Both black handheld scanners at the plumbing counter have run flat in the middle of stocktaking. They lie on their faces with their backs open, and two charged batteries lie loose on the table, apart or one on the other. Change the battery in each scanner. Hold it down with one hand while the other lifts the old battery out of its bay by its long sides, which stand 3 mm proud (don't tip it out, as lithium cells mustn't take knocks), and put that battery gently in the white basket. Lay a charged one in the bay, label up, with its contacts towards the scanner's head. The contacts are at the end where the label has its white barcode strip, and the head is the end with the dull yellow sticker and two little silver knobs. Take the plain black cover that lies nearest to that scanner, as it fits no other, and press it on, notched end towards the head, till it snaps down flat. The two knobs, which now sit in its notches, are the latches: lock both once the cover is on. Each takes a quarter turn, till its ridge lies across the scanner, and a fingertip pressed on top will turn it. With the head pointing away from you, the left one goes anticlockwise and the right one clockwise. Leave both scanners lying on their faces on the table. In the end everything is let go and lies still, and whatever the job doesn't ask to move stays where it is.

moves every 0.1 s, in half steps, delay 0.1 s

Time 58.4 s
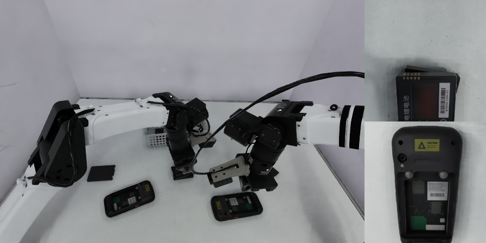C541 R544623319493600498483501599000 L502634350513599507534502406070

L496538498495498510500
L496540498495498510500
L496544498495498510500
L495546497494498511500
L495546497494500511500
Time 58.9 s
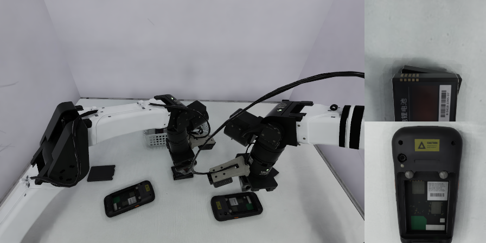C541 R544623319493600498483501599000 L501636350512599506534501406070

L495546497494500511500
L496540498495500510500
L496532498497500508500
L497526500498500507500
L497524500498500507500
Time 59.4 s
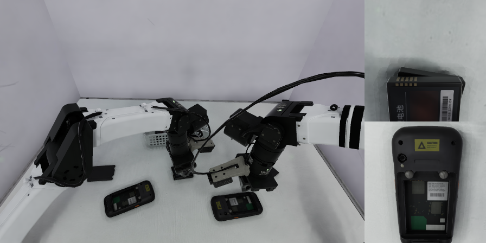C541 R544623319493600498483501599000 L501639350510599504534501406070

L497524500498500507500
L497524500498500507500
L496524498498500507500
L496518498497500505500
L496508498
hold
